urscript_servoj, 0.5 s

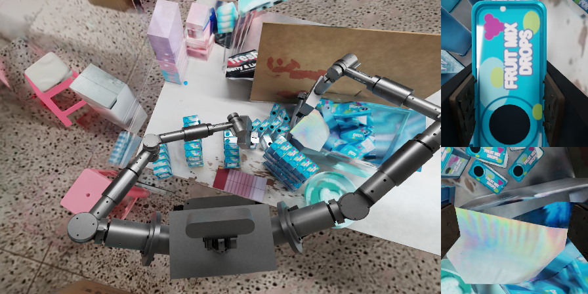R joints 2 23 -8 -95 112 66 -19, 479 -427 287, 3 5 -100, 80 -60 0, 78. L joints 5 113 -15 -42 -91 55 30, 406 -197 82, -7 -36 -93, -98 19 0, 31. Camera -4 -3 1340, 29 -2 -96, -8 -100 0
servoj([0.0390, 0.3974, -0.1387, -1.6497, 1.9482, 1.1519, -0.3298]) # right
rq_move(0) # right
servoj([0.0907, 1.9756, -0.2574, -0.7340, -1.5949, 0.9519, 0.5251]) # left
rq_move(153) # left

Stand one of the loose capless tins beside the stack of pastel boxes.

servoj([0.0414, 0.3969, -0.1365, -1.6454, 1.9467, 1.1525, -0.3331]) # right
servoj([0.0107, 1.8479, -0.2917, -0.9479, -1.5664, 1.0179, 0.3006]) # left
rq_move(175) # left
